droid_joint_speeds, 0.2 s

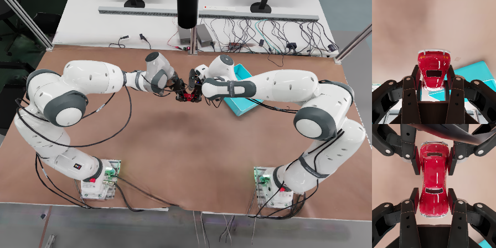R joints 32 18 15 -116 21 148 -59, 436 -17 191, 0 38 -92, 100 -1 0, 47. L joints -23 16 -22 -119 -27 149 -112, 438 29 192, 0 -44 -90, 100 -1 0, 45. Camera -153 9 1127, 40 1 -92, 4 -100 1

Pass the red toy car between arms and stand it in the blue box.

[-0.01, 0.00, 0.00, 0.01, 0.00, -0.02, -0.01, 0.93, 0.00, 0.01, -0.01, 0.00, -0.02, 0.01, 0.02, 0.95]
